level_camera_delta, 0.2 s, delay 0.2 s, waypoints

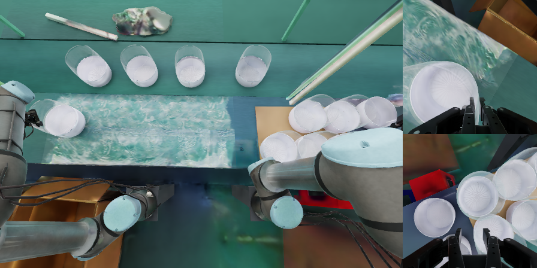R 762 642 172, 0 100 0, -92 0 39, 44. L -768 771 228, 1 100 0, -87 1 -50, 12. Camera 910, 0 97 23, 100 0 0

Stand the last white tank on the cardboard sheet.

R501500500500500500499 L499491501500500501489
